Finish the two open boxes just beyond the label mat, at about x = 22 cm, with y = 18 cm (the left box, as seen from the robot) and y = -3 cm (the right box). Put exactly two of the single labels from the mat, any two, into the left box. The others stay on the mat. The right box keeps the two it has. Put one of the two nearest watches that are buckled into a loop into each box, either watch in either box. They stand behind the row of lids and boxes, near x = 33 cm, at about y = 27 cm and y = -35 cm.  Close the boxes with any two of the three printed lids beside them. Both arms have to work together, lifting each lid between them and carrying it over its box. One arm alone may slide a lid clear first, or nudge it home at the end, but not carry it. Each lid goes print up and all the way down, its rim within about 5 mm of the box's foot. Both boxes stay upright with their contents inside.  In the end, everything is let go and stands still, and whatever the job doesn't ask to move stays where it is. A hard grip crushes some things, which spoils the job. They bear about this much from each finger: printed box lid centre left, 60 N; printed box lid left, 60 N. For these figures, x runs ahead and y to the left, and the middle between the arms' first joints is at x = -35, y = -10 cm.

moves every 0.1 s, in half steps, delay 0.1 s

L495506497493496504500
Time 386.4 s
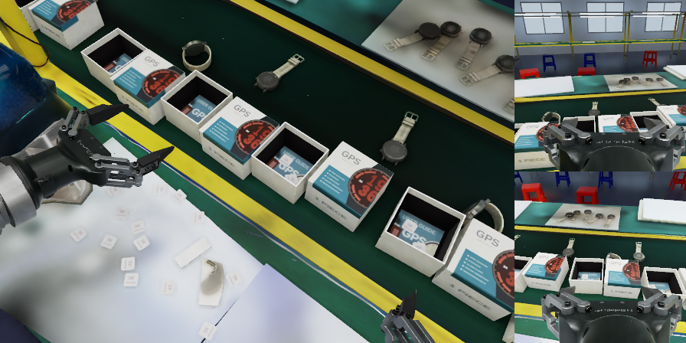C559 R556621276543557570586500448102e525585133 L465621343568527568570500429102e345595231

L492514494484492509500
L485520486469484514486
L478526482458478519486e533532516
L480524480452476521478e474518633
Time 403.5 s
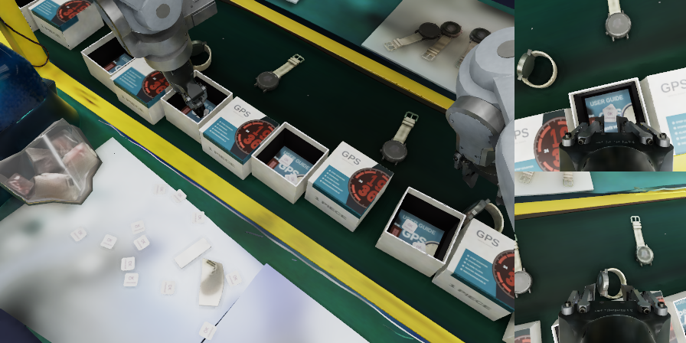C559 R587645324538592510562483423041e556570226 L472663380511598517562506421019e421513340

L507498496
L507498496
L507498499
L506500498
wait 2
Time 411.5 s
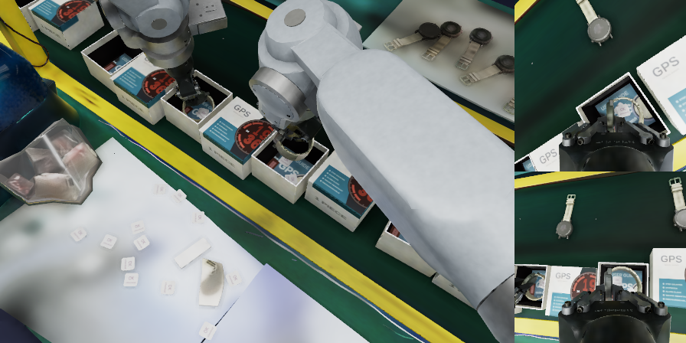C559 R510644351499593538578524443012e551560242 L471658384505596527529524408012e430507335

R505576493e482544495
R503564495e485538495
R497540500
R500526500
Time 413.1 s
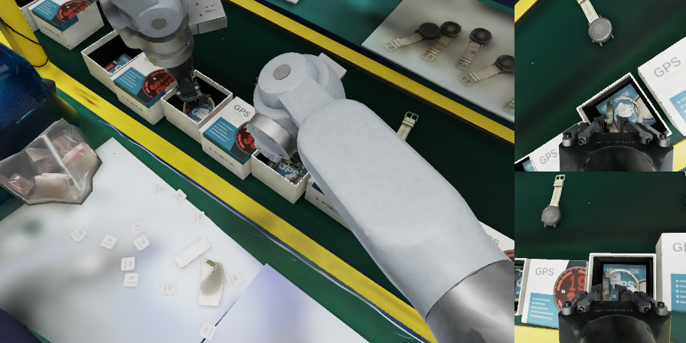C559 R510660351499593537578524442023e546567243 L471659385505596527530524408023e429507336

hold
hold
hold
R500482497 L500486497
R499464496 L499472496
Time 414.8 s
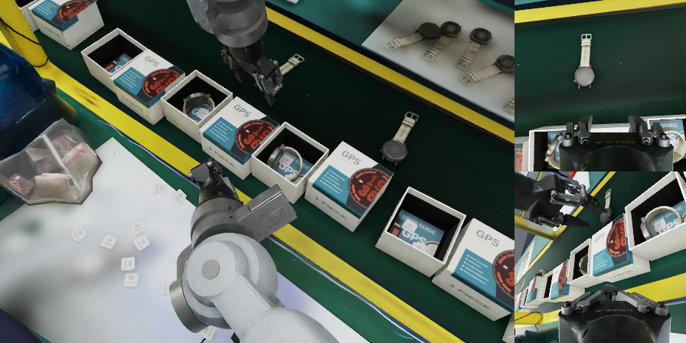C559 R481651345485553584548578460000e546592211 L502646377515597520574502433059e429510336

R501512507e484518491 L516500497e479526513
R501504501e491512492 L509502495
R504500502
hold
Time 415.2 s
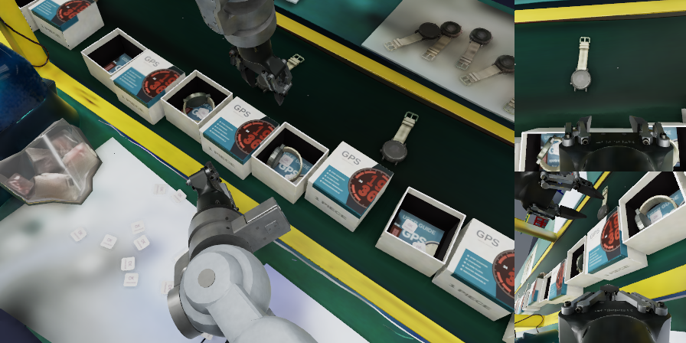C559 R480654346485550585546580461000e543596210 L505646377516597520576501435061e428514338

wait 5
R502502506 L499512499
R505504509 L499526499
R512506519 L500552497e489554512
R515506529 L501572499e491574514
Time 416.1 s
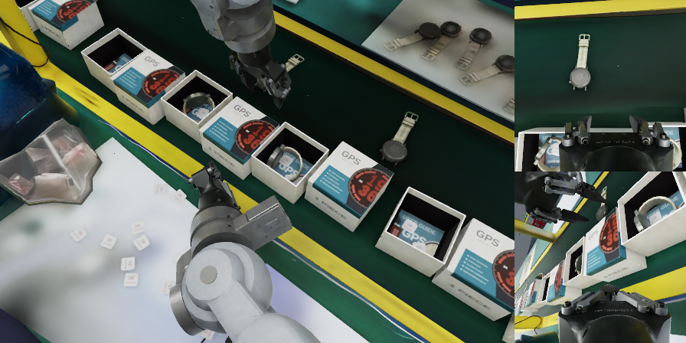C559 R481655347486551585546580460000e542596210 L505650376516597520576501435061e428517338

R522500531 L493562493
R524496527 L491538492
R523492520 L495516491
R519490515 L490512485e475516508
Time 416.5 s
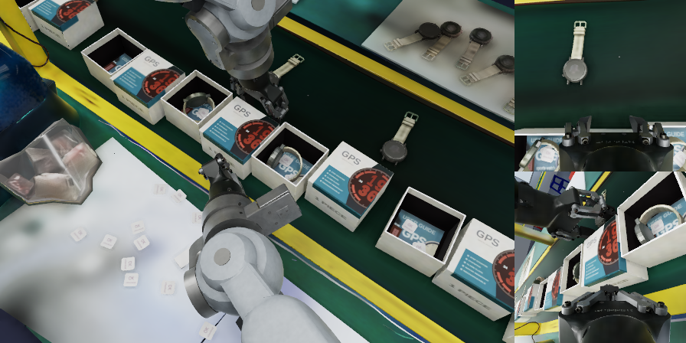C559 R484656351485551585546580460000e542595213 L504660375516597520576501435061e427526340

R518490514 L488508484e474516510
R520488514 L488510481
R519488512 L491512481
R519488512 L491512481
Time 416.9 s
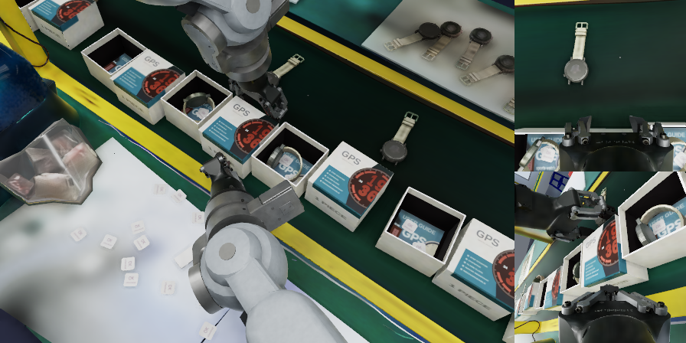C559 R484656352484551584546580460000e542595213 L504659375517596522577501436061e424528341

R519488512 L491512481
R519488512 L491512481
R519488512 L491512481
R519488512 L491512481
R519488512 L491512481
R519488512 L491512481
R520478514 L488504481
R523466514 L488494481
R523440514 L488472481
R523420517506502498500 L490452482
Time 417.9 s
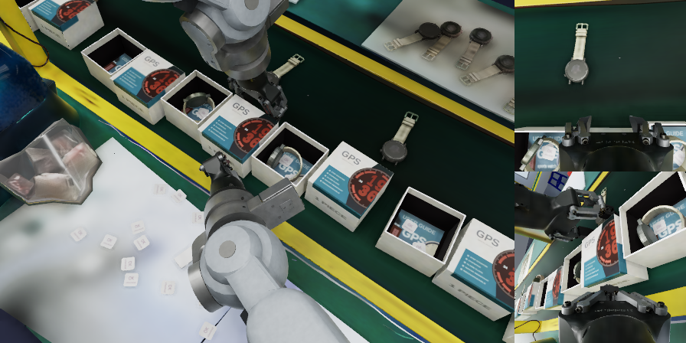C559 R484655351484552584546579459000e543594213 L504657375517596522577501436061e422526341

R522406518507502499500 L490440482e460476509
R522402515506504500500 L490436482e456480507
R516410518506504498500 L485446484
R513418523506504498500e505492509 L482454489497502500500
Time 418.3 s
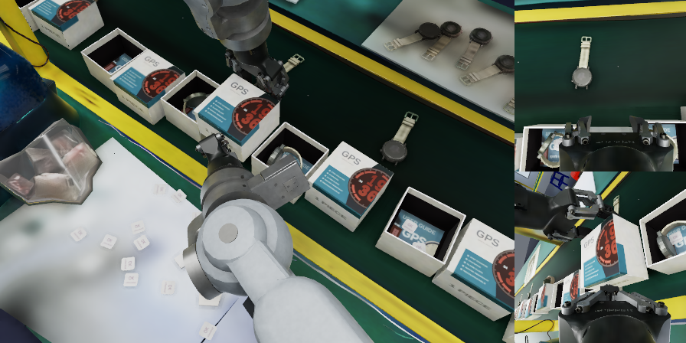C559 R483641352483552584546579460000e546591214 L504643375517596522577501436061e416521342

R498446534504502496500e487504522 L467482499
R486468544506502495500 L455502510496502498500
R477488547506504495500 L447518512495502497500e450510507
R477492547505504493500 L445520514494502500500
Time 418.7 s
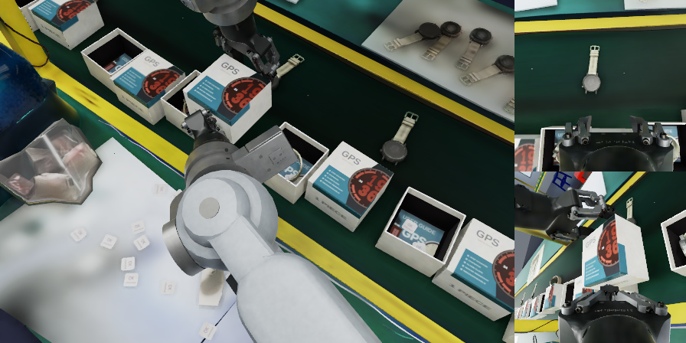C559 R479635356484552584548579461000e544591219 L499637380520595523577499436061e409517343

R479496545503504492500 L448522511494502500500
R480494547505504493500 L450520513496500498500
R477494547505502493500 L447522515496500498500
R480494547505502493500 L448522514496502498500
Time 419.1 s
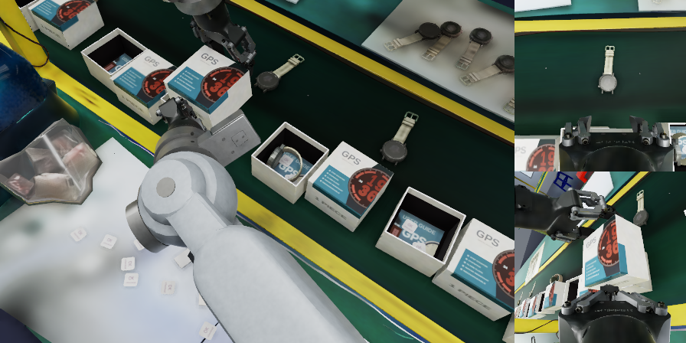C559 R470636363486552584551577461000e537593227 L491638386523595523577497436061e401518344

R485492543505504493500 L451520511e477492499
R488492540503504495500 L454520509494500500500e485486498
R499488535503504495500 L466516504
R507486529504504496500 L473514497
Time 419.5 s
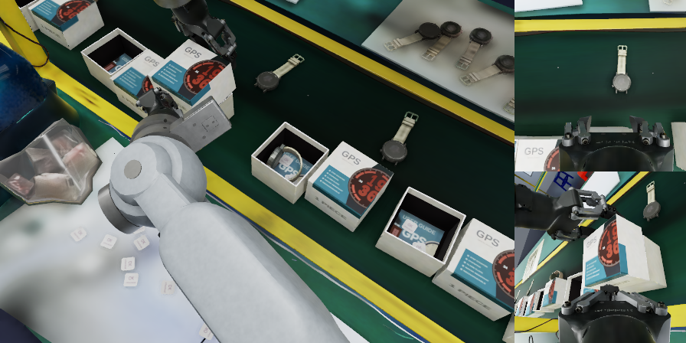C559 R463638368487553584553575461000e531593234 L484639392526594522576495436062e396517344

R516484521506504498500 L482514489
R519484515506504498500 L485514484
R520484514506504498500 L487516482
R518484514 L487516482
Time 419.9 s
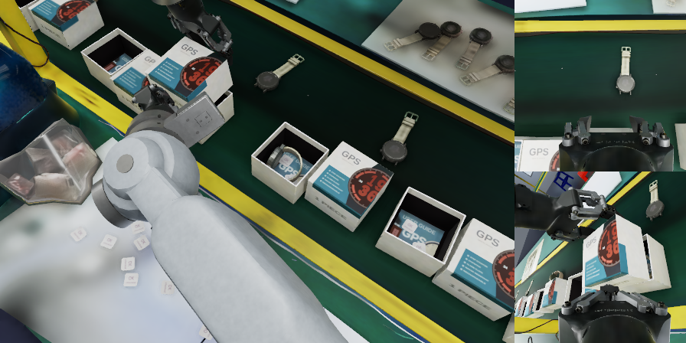C559 R462638369488553584553575461000e529593236 L483639393526594523577494436062e395517344

R518484514 L487516482
R518484514 L487516482
R518484514 L487516482
R518484514 L487516482
R518490514503502500500 L484522482493500504500
R516494512 L481530482494500505500
R516498512 L484532482494500505500
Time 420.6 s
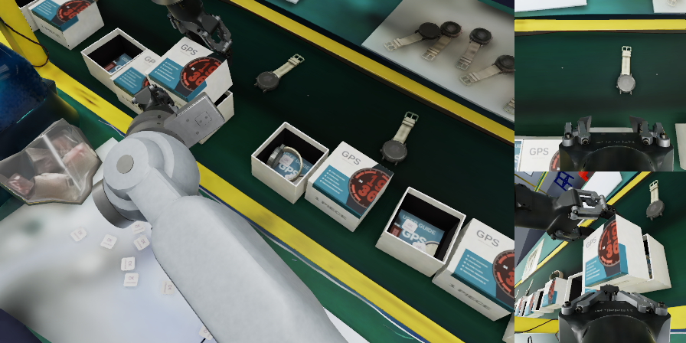C559 R462639369487553584553575461000e529593236 L483640393526594522577494436062e395517344

R519500512 L487532482496502504500e521492500
R520498514 L488530481496502504500e526488499
R520494514 L487526482496502504500
R526490514 L493520483496500504500
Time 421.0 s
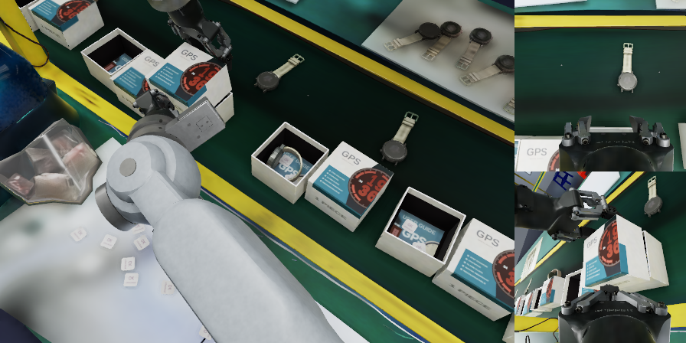C559 R462641369487553584553575461000e529594235 L483642393526594522577494436062e399516343

R530490513 L497518481496500504500
R530488513 L497518481496502504500e527490497
R529488514503504500500e514486504 L495518483496502504500e529486496
R527488516502504506500e514488501 L491522484494502511500
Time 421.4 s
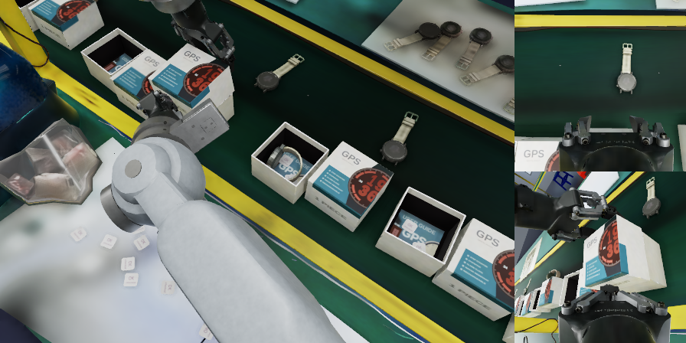C559 R463642369487553584553575461000e529593235 L484643393525594522577494437062e402515343

R530488516502502511500 L492526485493502517500
R530494516501504513500 L493532483495502518500
R530500516502506511500 L492536485495500515500
R526498514504504507500 L488532484494500511500
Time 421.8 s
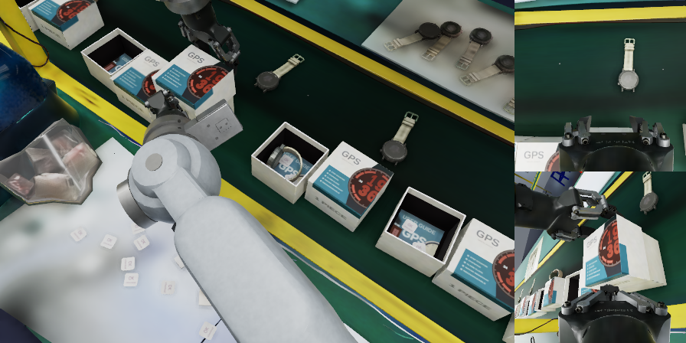C559 R464642370482553583547579460000e531593234 L485646393517596521577500437062e409515343

R525492513 L488522481494500505500e517502498
R525486513 L488514481496502504500
R525486513504506499500 L488512481496502504500
R525486513504506499500 L488514481
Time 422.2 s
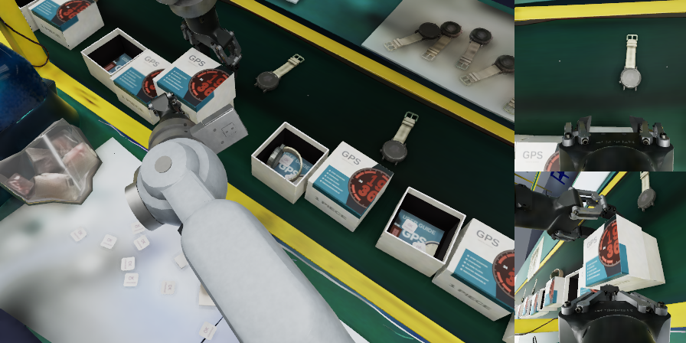C559 R464644370480553583545580460000e531594233 L484647393515597520578501437062e413516342

R523486514 L488514481
R523486514 L488514481
R523486514 L488514481
R522494513 L488524481496502504500
R522504513 L488532481496502504500
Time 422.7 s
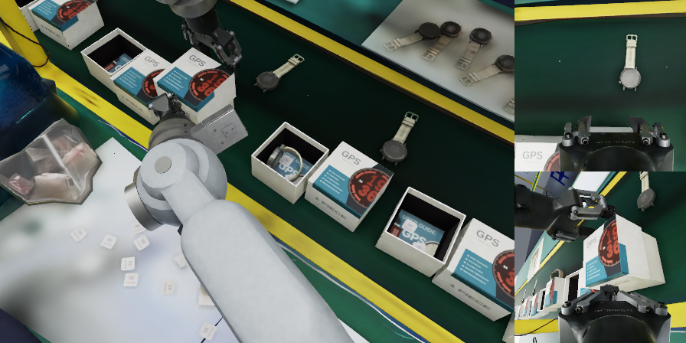C559 R464644370481553583545580460000e530594233 L485647393515597520578501437062e413516342

R522520513503506500500 L486548481496502504500
R522530513 L486558481494502505500
R522534513 L486562481494502505500
R523532514 L487558482496502504500
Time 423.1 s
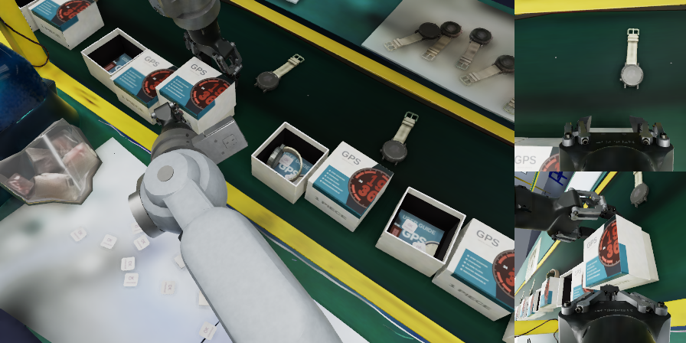C559 R464650370481553583544580459000e528596232 L485654393515597520577501437062e415520343

R525522513 L487546482
R523510511 L487536479
R525498513 L488524481
R523492514 L487518482496502504500
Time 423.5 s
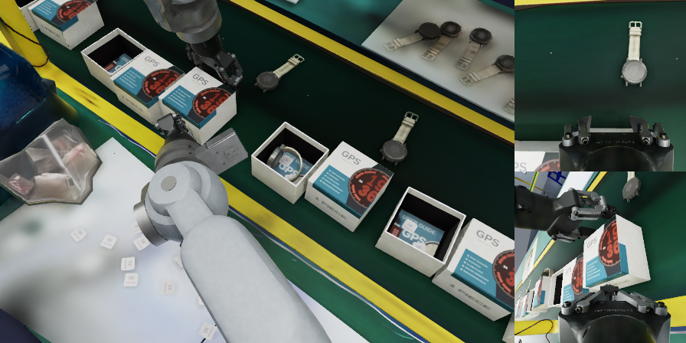C559 R464655370481553583543580459000e527597232 L485659393515597520577501436062e417524343

R523490514 L487516482496502504500
R522490513 L486516481496502504500
R522488513 L486516481496502504500
R522488513 L486516481496502504500
R522490513 L486516481496502504500
R522490513 L486516481496502504500
R517490507 L491512487496500504500
R510492502 L495506494496500504500
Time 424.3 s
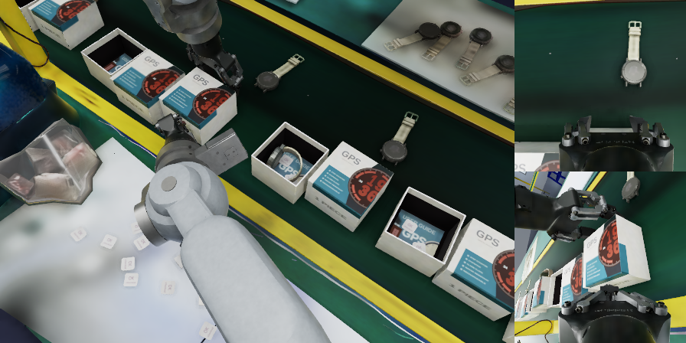C559 R464655370481553583544580459000e526597232 L485659393515597520577501436062e417524343

R502496485 L509484498
R493500468 L522462504
R521498439 L547432493
R543492416 L564412478
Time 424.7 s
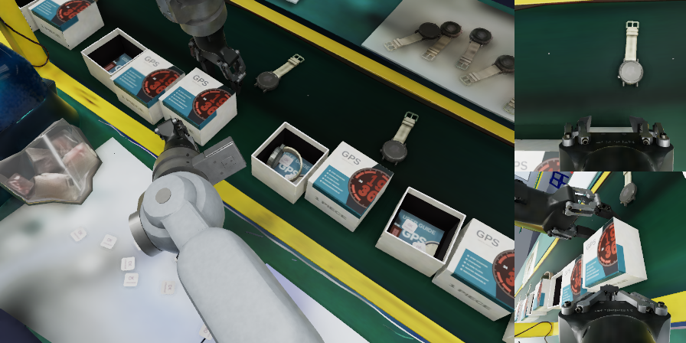C559 R465655366483551584543580460000e529598228 L487655393512598517577501436062e419523342

R582492414 L587438450499504493500
R586494419 L597474435498506489500
R591494425 L601498427498506489500e523520496
R591496428e547484402 L605500426498504489500e524534497
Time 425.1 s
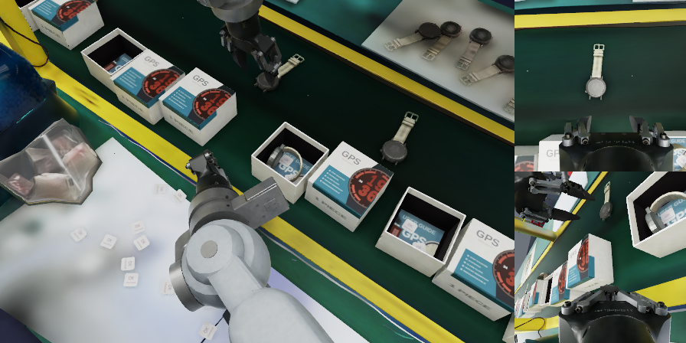C559 R481654350483552584544580459000e541596212 L504645384518597517576497435062e424518340

R591496428e539484399 L608502423497504487500
R592496426 L609500424497504487500
R595494429 L606500430498504489500
R596496431 L605500431499504490500e533556489
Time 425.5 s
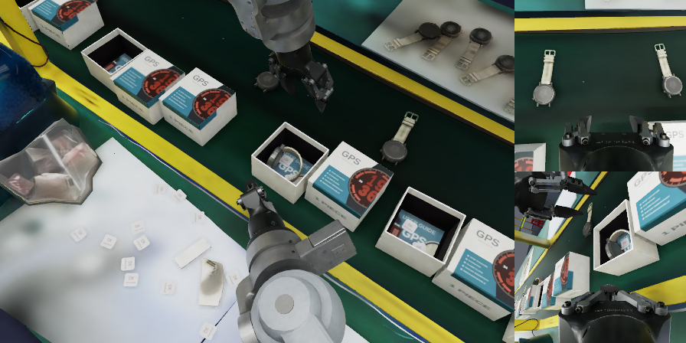C559 R499654335483552584544580460000e550591193 L525645369526595514574489433062e431524338

R594498441501500499500 L599504434499502493500e535568488
R594498449502500496500e516470430 L595508429498500494500
R580496464e506480447 L580504442
R571498475503502497500 L565504456e538546477
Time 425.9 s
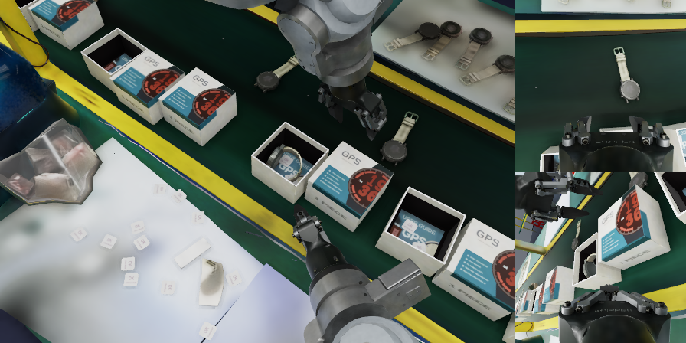C559 R518654324483551584545580460000e555584180 L544646355531594513572486432062e440533334

R548498484 L540504478e516548488
R535502488 L527504479
R513500497 L513498494
R507500499 L506498498
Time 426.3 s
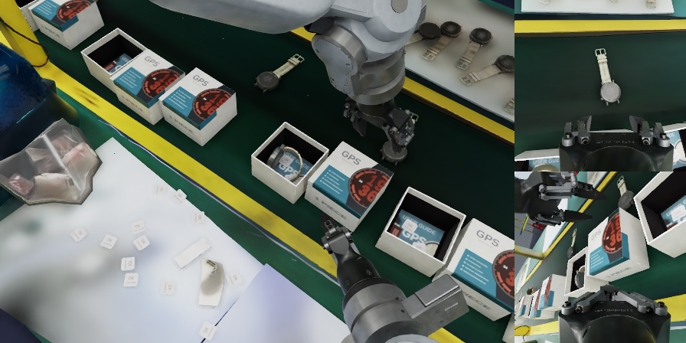C559 R526654321484550585546580461000e556581175 L552647350531594514572486432062e445540331

hold
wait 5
R502500506 L500514500
R504502510 L500526500
R507506520 L499554501
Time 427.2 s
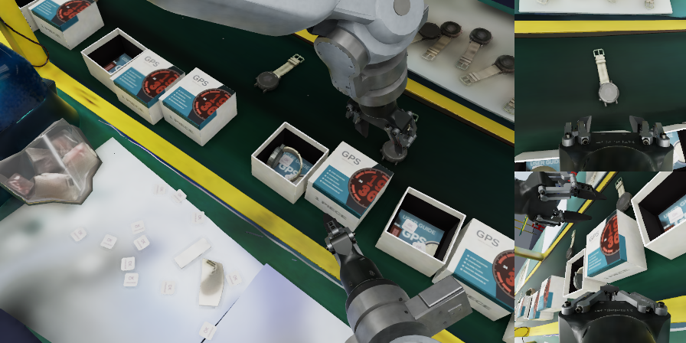C559 R527654321484550585546580461000e556581175 L552648350531594514572486432062e446541330

R510510526 L500572503e508558485
R515506526 L493562498e501552489
R518500524 L494540490
R520494520 L498514489
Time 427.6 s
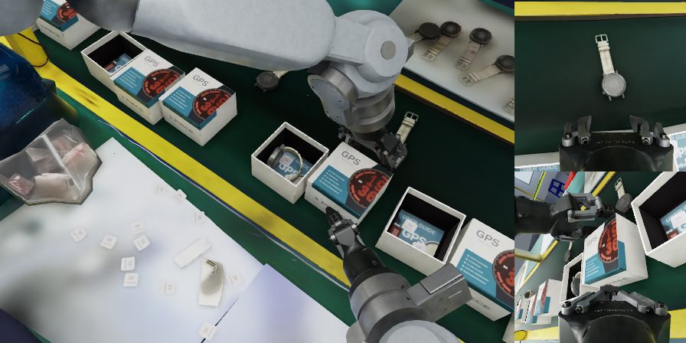C559 R529656325484551585546580461000e556583179 L551660349531594514572487432062e447549328

R517490517 L492510485
R518488514 L491508481
R520488514 L491510478
R520488514503504497500 L493510477
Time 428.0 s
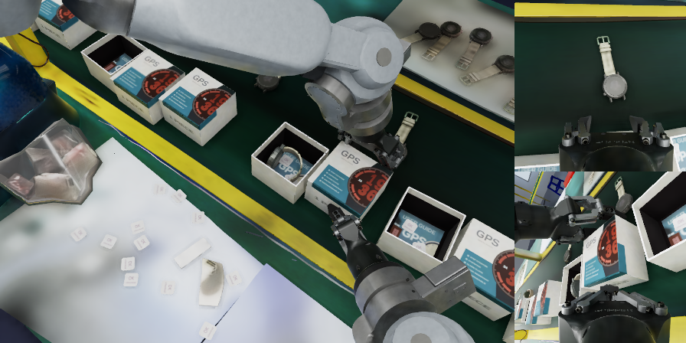C559 R529656326482551584546580461000e556583180 L551660350532593516573487433062e446550329

R520488514504504496500 L491510478
R520486514504504496500 L493510477494502502500
R519486512503504497500 L493512477494502502500
R521488511503504497500 L493512477494502502500
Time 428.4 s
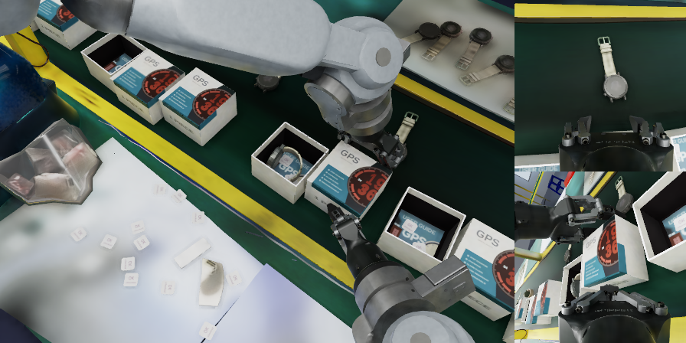C559 R529656326482551584546580461000e556583180 L551660350532593516573487433062e446550329

R521486511503504497500 L493512477496504501500
R521486511503504497500 L493512477496504501500
R519486512503504497500 L493512477494504502500
R519486512503504497500 L493512477494502502500
R519486512503504497500 L494512478
R521486511503504497500 L494512478
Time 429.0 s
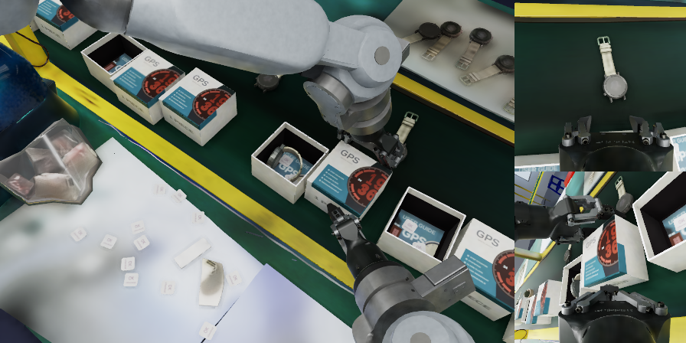C559 R529656326482551584546580461000e556583180 L551660350532593516573486433062e445550329

R521486511503504497500 L494512478
R519478512503504497500 L496502480
R518468511503504497500 L497492481
R518442511504504496500 L498466480
R519418512506504498500 L500446482
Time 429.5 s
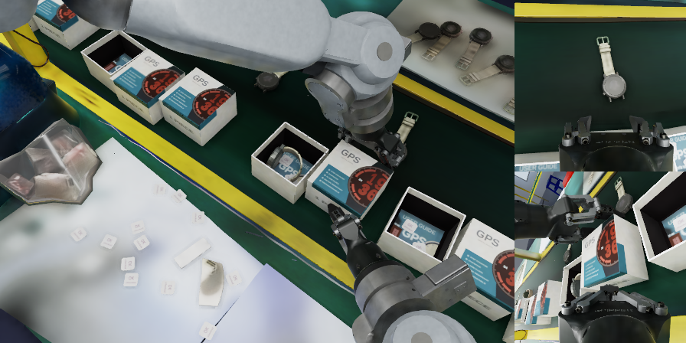C559 R529655326483552584546579460000e557582180 L551658349532594515573486433062e445548330

R519402512506502498500 L500432482
R518398511 L500428482
R509408516506502498500 L491440484e475484517
R502422517506502498500e502494496 L484454488e468494518
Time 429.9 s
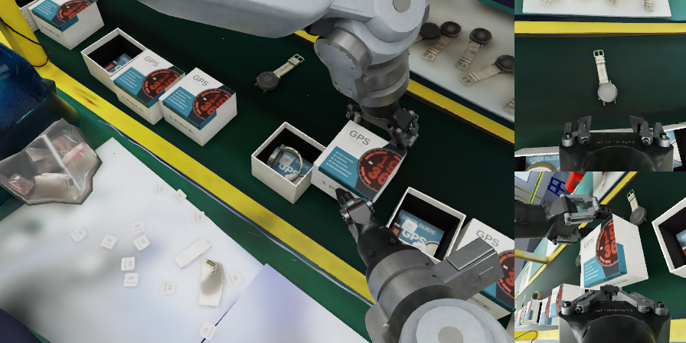C559 R530641326483552584546579460000e559578177 L552643349532594515573486434062e442541332

R482452524506502495500e495512510 L465482494496504498500
R470474532505504493500 L455500500497504497500
R461488534505504493500 L445514504497504497500
R461490532505502493500 L445516501
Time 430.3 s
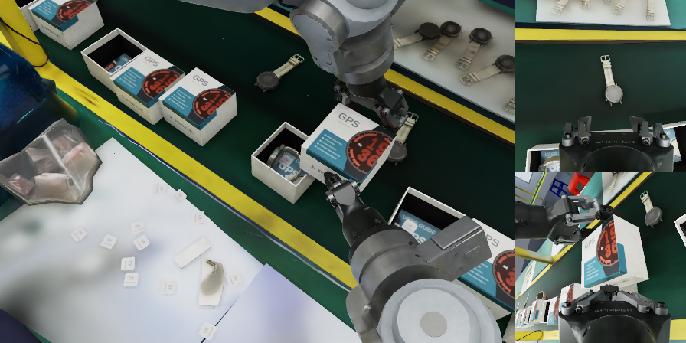C559 R524635329485552584548578460000e558579179 L546638352534593515573484433062e433540337

R458492532505502493500 L443516502497504497500
R461492532505502493500 L445516504
R458494532503502495500 L442518501496504498500
R461494532503502495500e475534533 L443516502497504497500
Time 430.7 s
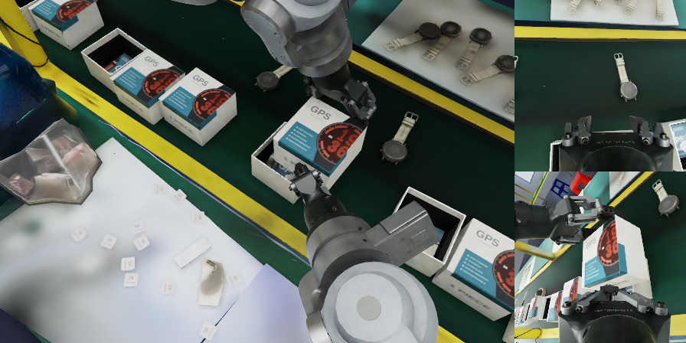C559 R514637334487552584550577460000e556584186 L537639357538591515572482433062e422540341

R464492532506502495500e476532530 L448516501
R471494528504504496500 L453516499497502500500e461488508
R486494520503504495500 L466514492e476484506
R493490517 L474512489
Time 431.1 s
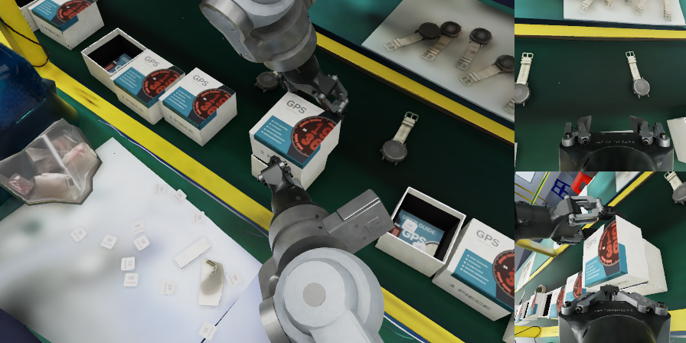C559 R505638338488552585552576461000e552589191 L528640361540590516571480433062e414539343

R505490512 L485512484
R511490512 L491512481
R512490511 L494510481
R512488511 L494510481
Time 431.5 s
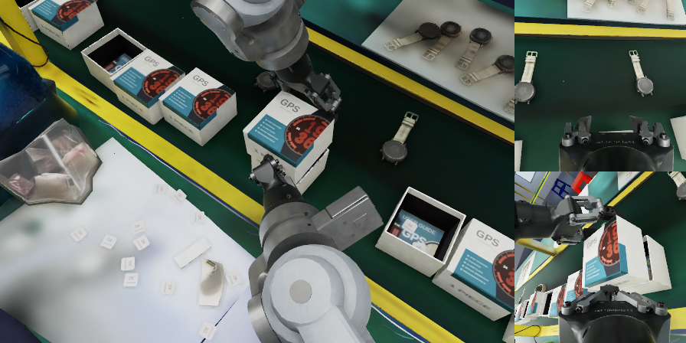C559 R504638338489552585553575461000e551590192 L527640361540590516571480433062e412537344

R512488511 L494510481
R512488511 L494510481
R512486511 L494510481
R511486509 L494510481
R509492508 L491516481497504500500
R508498509 L490522480
R507504507 L487528479
R508504509 L488528481
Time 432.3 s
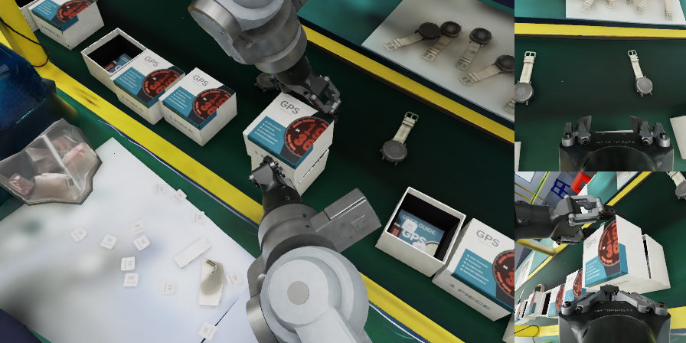C559 R504639338489552585553575461000e551590193 L527641361541590516571480432062e412538344

R512500511 L493524483
R513496512 L494522484e510490499
R518490511 L500518484e516486500
R522488510 L502514485
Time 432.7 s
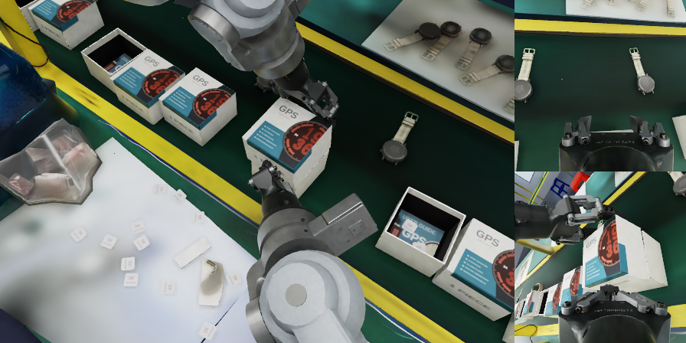C559 R503642338489552585553575461000e550591193 L527643361541590516571480432062e412538344

R523488511 L502512485
R522488510 L500512484
R521488511501502504500 L497518484495502510500
R521488511501502510500 L497524484495502515500e543490491
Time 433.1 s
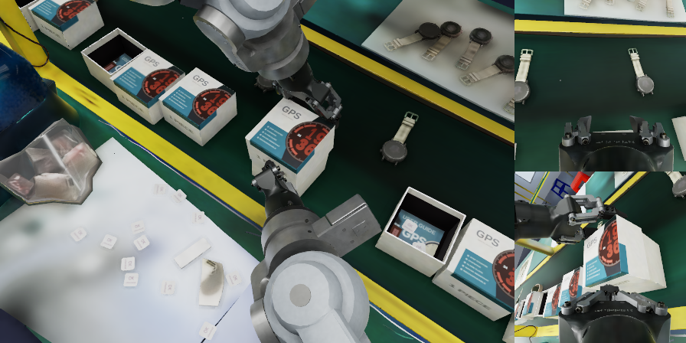C559 R504642338488552584552576461000e550591192 L528644361540590515571480432062e415537343

R525492513502504511500 L499528487495502515500e549490489
R523496514502504511500 L496532490495502515500
R521496511502504506500 L495526488495502510500
R521492511 L494516487
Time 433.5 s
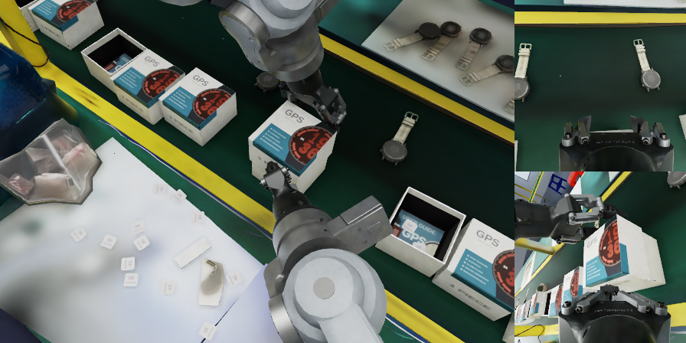C559 R505643338484552584545579459000e550591191 L528647361532594514572485432062e423536341

R516488509 L492512485
R516488509 L492512485
R516488509 L492512485
R516488509 L492512485
R516488509 L492512485
R516488509 L492512485
R516498509 L491520484
R514506509 L490528485
R514522509 L490544485
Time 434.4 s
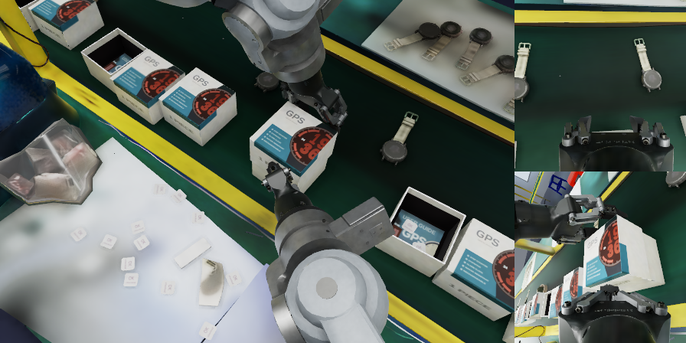C559 R506644338483552584545580460000e550591191 L529649361532594514572485432062e424537341

R514532509 L490556485
R515538508 L491558484
R516534509 L491556484
R518522508 L492542485
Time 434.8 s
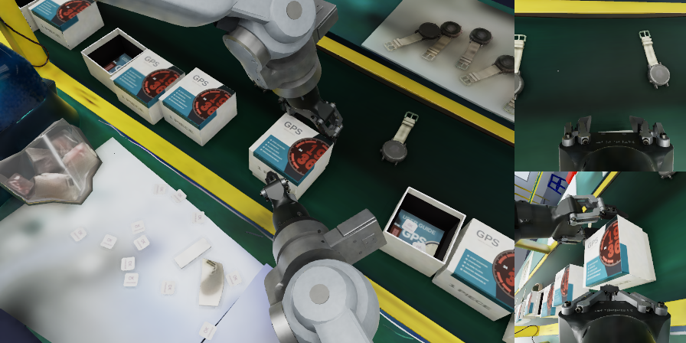C559 R505652338483552584545580460000e548593192 L528657361532594514572485432062e425540340

R516512509 L491532484e516500494
R518500511 L492520485e513494497
R516492509 L491512487
R516492509 L490512485
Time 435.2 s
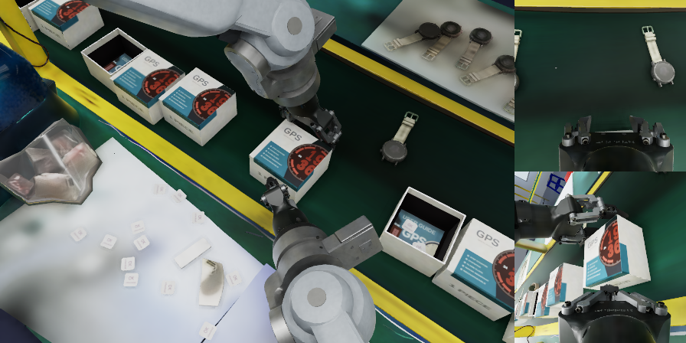C559 R505656338483552584545580460000e547594192 L528660361532594514572485432062e428541339

R516492509 L490512485
R516492509 L491512484
R516492509 L491512484
R516492509 L490512485
R516490509 L491512484
R510494505 L495508491
R504496499 L497504497
R491494481 L504488507
R479492465 L510470520
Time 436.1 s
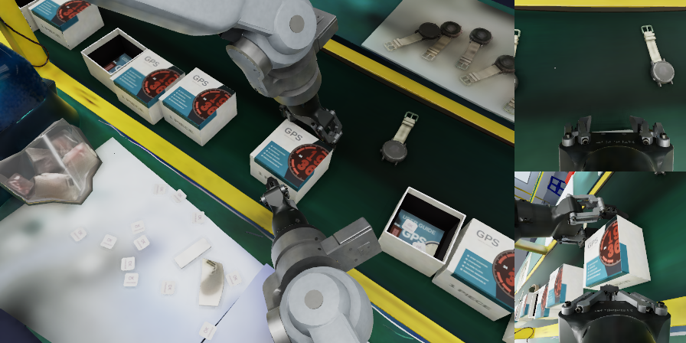C559 R506655338485551585545580460000e547594191 L529660361531594512572485432062e428540339

R483466435500500500526 L507430526501500501506
R492440413499498501526 L500398521501500499506
R509426420500498500540 L479402513500500497530
R514426434503500500540e519460427 L457426509500500500527
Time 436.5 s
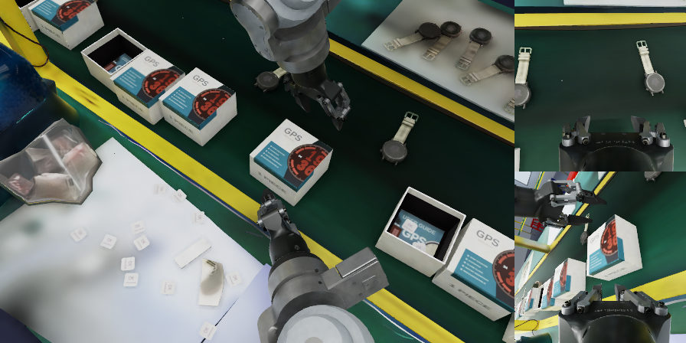C559 R505648325486551585545579459025e550590180 L529646364531594512572486432070e426534340

R508448455501500501540e509474447 L459456502499500501528
R503470470499500501540 L476470500500500500515
R499484487500500500540 L486488499500500500508
R498494494500500500530 L494494500
